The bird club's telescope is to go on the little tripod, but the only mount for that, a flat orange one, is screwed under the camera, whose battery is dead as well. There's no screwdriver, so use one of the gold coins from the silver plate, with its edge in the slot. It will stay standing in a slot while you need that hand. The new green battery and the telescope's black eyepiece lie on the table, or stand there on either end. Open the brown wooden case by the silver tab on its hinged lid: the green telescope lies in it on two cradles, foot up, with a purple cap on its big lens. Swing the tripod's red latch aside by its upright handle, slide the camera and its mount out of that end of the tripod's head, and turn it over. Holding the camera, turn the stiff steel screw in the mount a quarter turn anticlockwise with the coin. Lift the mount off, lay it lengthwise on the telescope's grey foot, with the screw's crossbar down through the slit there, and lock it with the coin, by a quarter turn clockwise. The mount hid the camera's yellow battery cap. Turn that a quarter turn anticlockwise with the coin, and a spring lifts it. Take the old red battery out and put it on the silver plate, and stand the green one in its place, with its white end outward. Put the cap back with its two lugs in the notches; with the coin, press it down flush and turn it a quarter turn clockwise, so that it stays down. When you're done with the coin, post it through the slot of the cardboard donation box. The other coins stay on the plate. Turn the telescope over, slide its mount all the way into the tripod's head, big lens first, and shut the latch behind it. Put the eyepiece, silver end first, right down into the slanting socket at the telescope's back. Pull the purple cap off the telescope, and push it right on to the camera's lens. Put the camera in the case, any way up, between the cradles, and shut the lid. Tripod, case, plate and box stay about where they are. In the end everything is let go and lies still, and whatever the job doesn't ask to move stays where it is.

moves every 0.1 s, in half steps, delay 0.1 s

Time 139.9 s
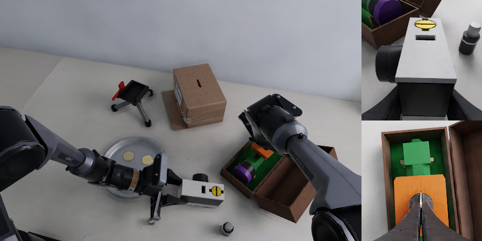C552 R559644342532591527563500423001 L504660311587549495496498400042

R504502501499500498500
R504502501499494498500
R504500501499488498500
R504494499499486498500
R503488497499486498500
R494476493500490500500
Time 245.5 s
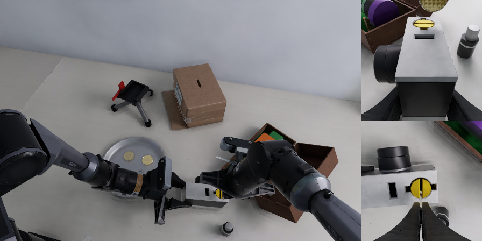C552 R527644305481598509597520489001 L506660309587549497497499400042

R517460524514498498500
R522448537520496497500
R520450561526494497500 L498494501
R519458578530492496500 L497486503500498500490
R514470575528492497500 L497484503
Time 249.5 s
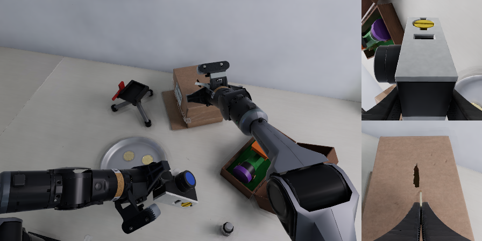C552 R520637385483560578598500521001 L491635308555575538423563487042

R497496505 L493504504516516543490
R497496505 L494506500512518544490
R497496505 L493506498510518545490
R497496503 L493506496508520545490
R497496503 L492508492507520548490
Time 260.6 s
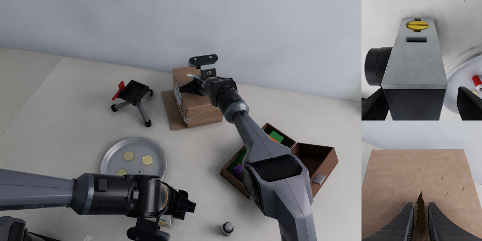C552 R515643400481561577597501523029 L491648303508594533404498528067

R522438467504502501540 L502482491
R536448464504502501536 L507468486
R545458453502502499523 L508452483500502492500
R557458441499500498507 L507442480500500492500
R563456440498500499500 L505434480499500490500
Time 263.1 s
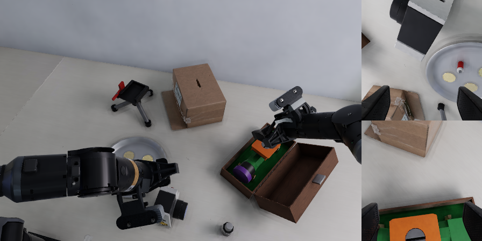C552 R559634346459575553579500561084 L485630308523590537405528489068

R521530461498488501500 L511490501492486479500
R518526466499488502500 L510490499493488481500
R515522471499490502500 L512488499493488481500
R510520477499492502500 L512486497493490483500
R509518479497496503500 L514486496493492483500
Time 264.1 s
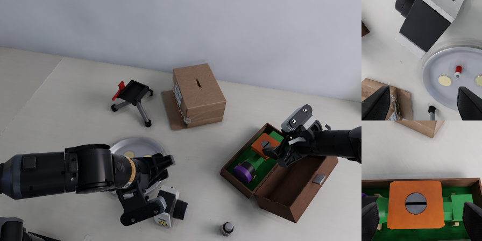C552 R565641338455575549573499569084 L484631310525590536409535476068

R500510485 L514484496496496486500
R497506490 L513484494497498488500
R497506490 L514482492497498488500
R497504490 L514482492497498488500
R497504490 L514482492497498488500
R497504490 L514482492497498488500
R497504490 L514482492497498488500
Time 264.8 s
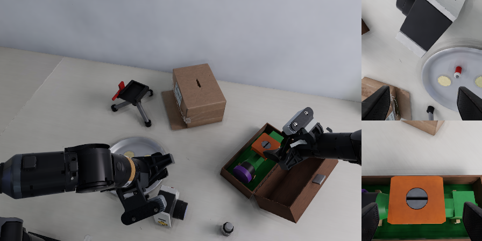C552 R565642337454575548572499569084 L484631310525590536410535475068

R498504492 L513484494497500488500
R498504492 L512488497500500492500
R499502496 L510492499
R499504496 L506494500
L504494501
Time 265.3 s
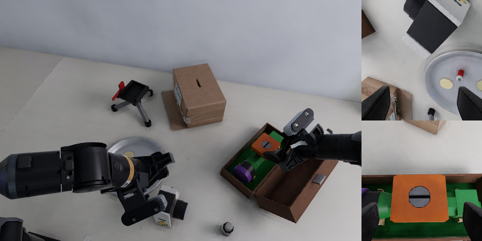C552 R565642336453574548572501569084 L485630309528589535412538473068

L504496501
L504496501
L504494501
L504494501
L504496501
L504496501
L504494501
L504496501
L504496501
L504496501
L504496501
L504494501
L504496501
R495504503 L504496501
R489508507 L504496501
R483520513 L502496501
R482526519502498499500 L502496501
R484524519 L502496501
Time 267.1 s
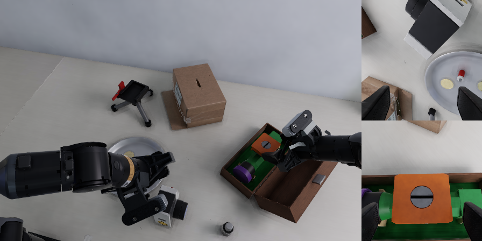C552 R564645336452574547572503569084 L485630309528589535412539473068

R488520518 L502498501
R488518516 L502496501
R490516515
R490516515
R491514513
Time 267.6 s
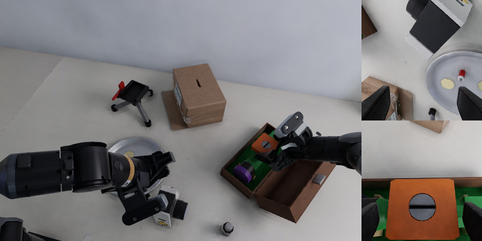C552 R561649338451574547571503570084 L485629309529589535412539473068

R491514513504502499500
R491512513
R492510510
R496506507
R497502505
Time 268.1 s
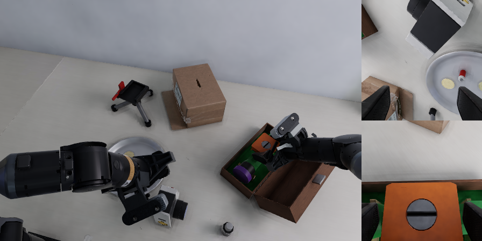C552 R560651340451573548572503569084 L485629309529589535412539473068

R497500505
R497500505
R497500505501500496460
R497500505501500496460
R497500505501500498460
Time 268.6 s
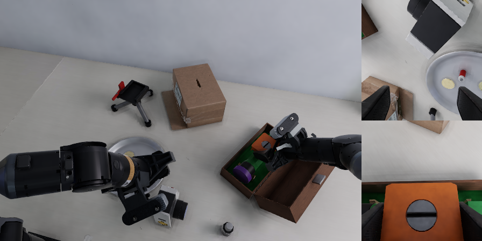C552 R560651340451573548572502569067 L485629309529589535412539473068

R497500505501500498460
R499500504501500498460
R497500503501500498460
R497500505
R499500504
R499500504
R499500504
R497500505
R497500505
R499500502
hold
R499500504
R499500504
R499500504
R499500504
R499500504
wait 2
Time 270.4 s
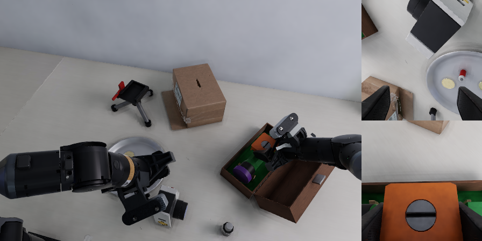C552 R560651340451573548572502569066 L485629309529589535412539473068

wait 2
R498494501 L501498502499496496500
R498490501 L500496506498492492500
R498474501 L498492515498482484500
R500458500 L494490524496472476500
R500436500 L491490527495466472500
R500414500 L489492530492464469500
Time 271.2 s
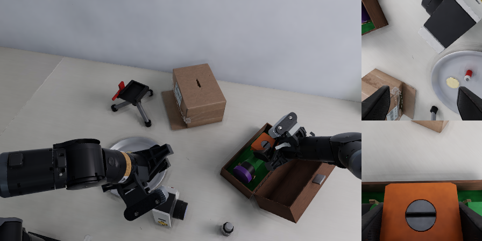C552 R560651340453575547572502570066 L486627312535586538419548466068

R496398501503502505490 L489490528491462467500
R492392502502504508490 L489490528491462467500
R482404503500512515490 L488488526491464465500
R474416505497518519490 L488488526491464465500
R464426505495526526490 L488488524488466464500
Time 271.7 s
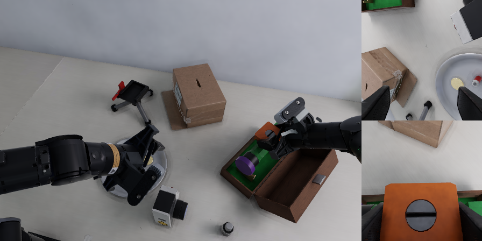C552 R559638341453574548574504567066 L484623318544578544443563447068

R460430506492530531490 L488488524488466464500
R458430507492532533490 L487486522488468464500
R457432509493532535490 L487486520488468462500
R457432509493532537490 L487484520487468460500
R458434507491534537490 L484484519485470460500
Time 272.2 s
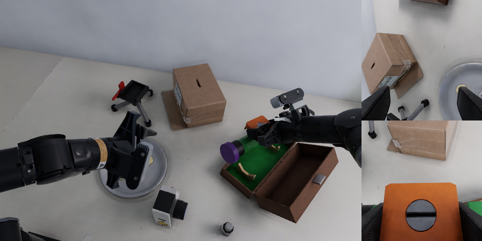C552 R550630342449570550583524551066 L482619322553568551473570434068

R460434506491534537490 L484484517485472460500
R460434505491532537490 L485484514485472459500
R459434503490532540490 L485484512482474457500
R457434503490530540490 L485482512482474457500
R457434501488530540490 L484482510482476457500
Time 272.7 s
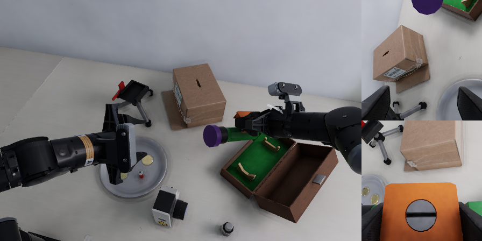C552 R541623343445564554584546530066 L479614326560557557505568427068

R456434499488528540490 L484482509480476456500
R453434496486526541490 L483484507482478455500
R453436494487526543490 L483482505482480455500
R452436492487524543490 L484482502479480454500
R452436490485524543490 L484482500477482452500
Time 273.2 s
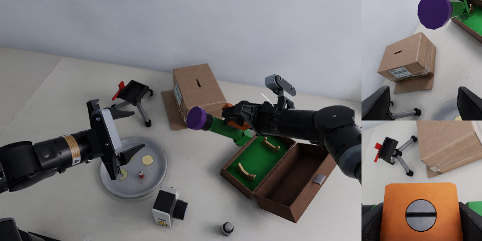C552 R532617342441558556574567509066 L475609328566543561534555424068

R449434489484522541490 L481482499477484452500
R448436485482520542490 L481482499477484452500
R446436483482518542490 L481482497477488452500
R445438481481516544490 L481482497476490450500
R445438480478516543490 L481484493476492450500
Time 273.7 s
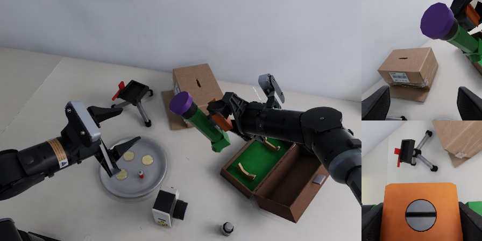C552 R521611340435552555556582488066 L472604328571529564557531424068

R444438478478514543490 L483484490477494452500
R445438473476514544490 L484484486475496453500
R445438471476512544490 L483484484475498453500
R444440469474512542490 L483486482475500455500
R444440467473510540490 L482488480475500455500
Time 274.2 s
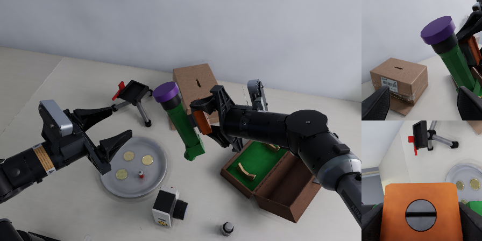C552 R509606336428547551534588468066 L468600326575514565565501424068

R443440466473508540490 L484490477475502455500
R445440463472508541490 L484490477475504455500
R446442461472506541490 L485490475473506453500
R445442459469506539490 L486490473474508455500
R447442458469506539490 L486492471474508455500
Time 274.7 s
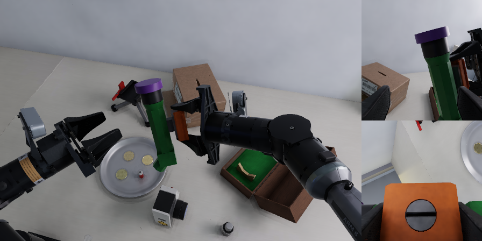C552 R498602329421541545514584447066 L464596321578499563559470425068

R451442457471504537490 L486494473475510459500
R466446468479504528490 L490500480482508470500
R474448472482502526490 L493500481480508472500
R477450475485502523490 L493502481483508476500
R477450475485502523490 L493502481481508476500
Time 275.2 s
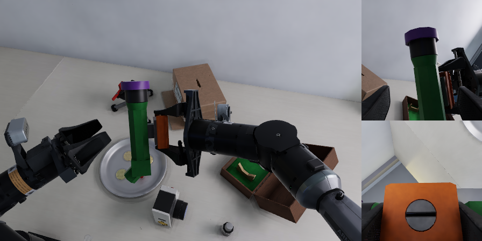C552 R489599323416538540500573432066 L462594316580487559546449427068

R482452480489502522490 L494502485484506479500
R487454481493502519490 L494504485485506481500
R490454484494502516490 L494504485487506481500
R493454488496502516490 L494504485484508479500
R493454488496502516490 L493504488484508479500
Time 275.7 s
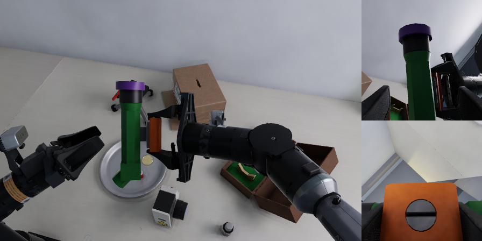C552 R486598320414536537495567426066 L461593313581481556535438429068

R497456490499500513490 L493504488485506481500
R500456492501500512490 L496506486486508485500
R500458494503500512490 L497506490489504490500
R500458494503500510490 L499506496492504494500
R500458494503500510490 L498508501
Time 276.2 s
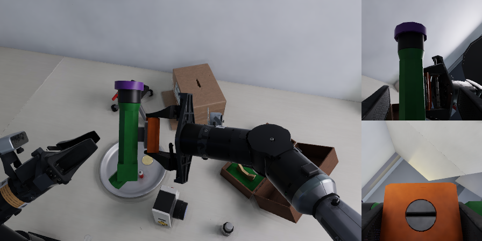C552 R485598320414535537494565424066 L460592310581476554525431432068

R500458494503500510490 L499510502
R500458494503500510490 L501512502494500500500
R500458494505500509490 L501512502
R500458494505500509490 L499512504
R500458494505500509490 L496512507
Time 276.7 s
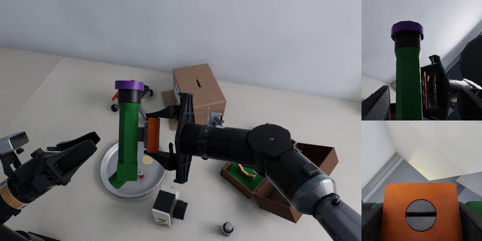C552 R485598320414535537494564424066 L461592309581476553523431432068

R500458494505500509490 L496512507
R500458494505500509490 L497512505
R503458495505500509490 L499512502
R503458495505500509490 L497512505
R503458495505500509490 L498512507
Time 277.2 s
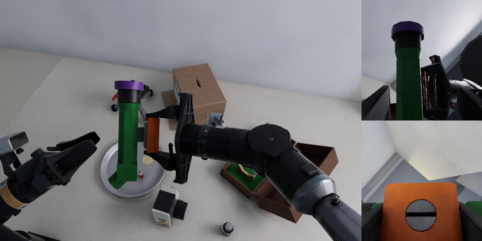C552 R485598320414535537494564424066 L461592309581476553524431432068

R500458494505500509490 L498512507496498499500
R500458494505500509490 L497512505
R498462494503500510490 L498512507
R499466496502500508490 L498510507494498500500
R499468496502500508490 L498510507494498500500
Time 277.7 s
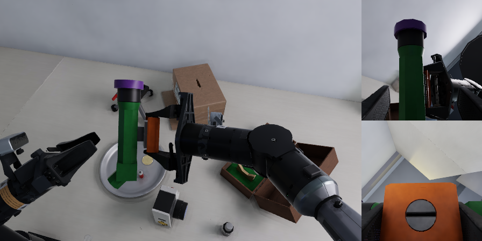C552 R485597319414534537493565424066 L461592309581476553524431432068

R499468496502500508490 L498510507494498500500
R499468496504500507490 L498510507494498500500
R499468496504500507490 L498510507494498500500
R501468496504500507490 L498510507494498500500
R501468498502500508490 L498512507494498500500
R501468498502500508490 L498510507494498500500
R499470496502500508490 L498510507
R499470496504498507490 L498508507
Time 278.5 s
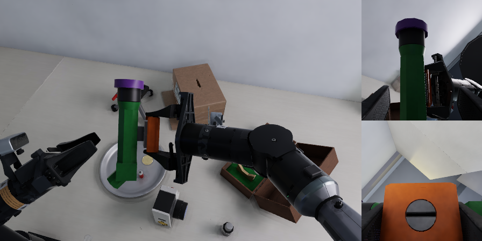C552 R485596319414534537493565424066 L461593309581476553523430432068

R499470496504498507490 L497508505
R499470496502498508490 L499508504
R499470496502498508490 L499508504
R499470496502498508490 L506510507
R499470496504500507490 L513512509498500499500
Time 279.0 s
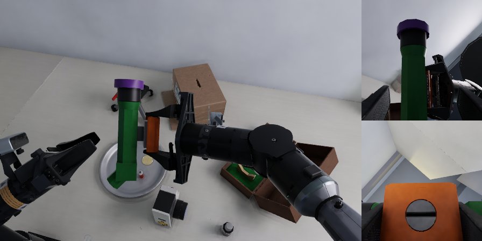C552 R485596319414534537493565424066 L460593310581476553523430433068

R499470496504500507490 L526516520497498495500
R499472496503500505490 L535520530495496491500
R499476498 L540516535497494490500
R499478498 L536506536499492490500
R499478496 L523500525500494494500
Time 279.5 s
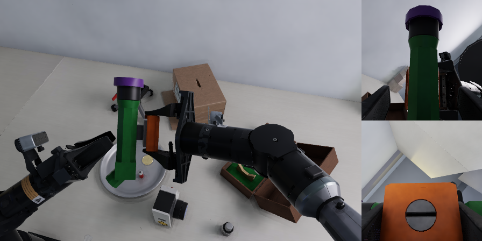C552 R485595319413533537492565424066 L467596313581475553519426436068

R499480498 L522490521503496495500
R499480498 L524486519
R499480498 L523486517
R499480496 L521488515
R499480496 L518490514
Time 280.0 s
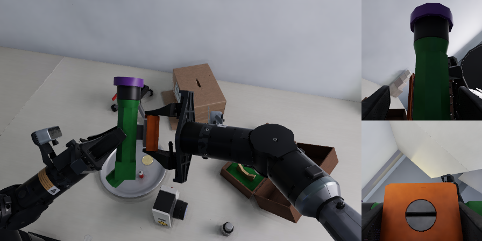C552 R485595319413533537492565424066 L472596317579473555519425436068

R499482496 L516490512
R499486498 L516490512
R499486498 L512490507
R499486498 L510490508
R499486498 L510492508
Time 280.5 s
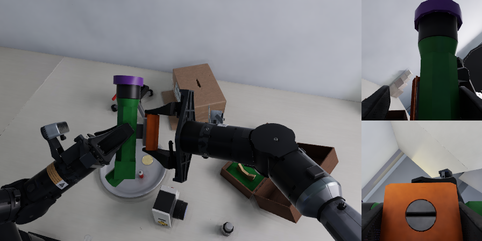C552 R485594319413532538492565425066 L475595320579474555519425436068

R499488498 L510494508
R499488496 L505496505
R499490496 L503494503
R499490498 L502496501
R499492498 L502496501
R499492498 L502496501
R499492498 L502496501
R499492498 L502496501
R499492498 L502496501
R499492498 L502496501
R499492498 L502496501
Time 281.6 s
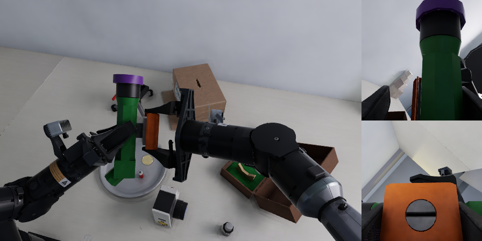C552 R485593319413532538491566425066 L476595320579474555519425436068

R499494498
R499496498
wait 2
L500496500
L500490500
L501482498502498501500
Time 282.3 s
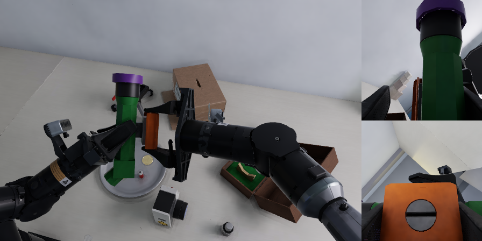C552 R485593319413531538491566425066 L476594321579473555519426436068

L500478494
L498478494
L497484497
L498492499
L498496499
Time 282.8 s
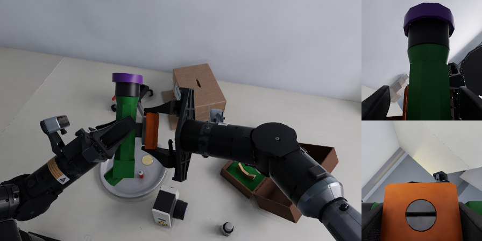C552 R485593319413531538491566425066 L477590320579472555520427435068

hold
hold
L497498497501500502460
L497498497501500502460
L499500498501500502460
